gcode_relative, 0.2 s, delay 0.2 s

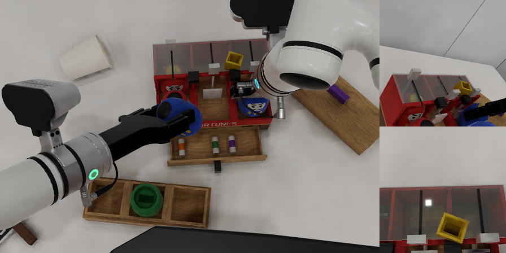R 411 -118 102, 31 -1 -95, -3 -100 0, 51. L 347 28 188, 52 -67 -53, -43 -74 52, 52. Camera 105 21 764, 36 -3 -93, -8 -100 0

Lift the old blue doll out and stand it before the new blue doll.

T1 G91 G1 X0.0 Y0.3 Z-3.5 A0.0 B0.0 C0.0 S10.3
T2 G91 G1 X0.0 Y0.0 Z0.0 A0.0 B0.0 C0.0 S10.9
